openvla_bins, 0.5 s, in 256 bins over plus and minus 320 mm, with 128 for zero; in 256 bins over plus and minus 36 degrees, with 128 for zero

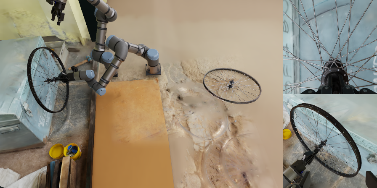R -662 -548 1497, -41 83 39, -67 -56 48, 88. L -727 -130 1677, -99 13 11, 16 59 79, 13. Camera 1517, -7 -61 -79

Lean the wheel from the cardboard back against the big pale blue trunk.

128 128 128 128 128 128 255 125 129 131 128 128 128 0
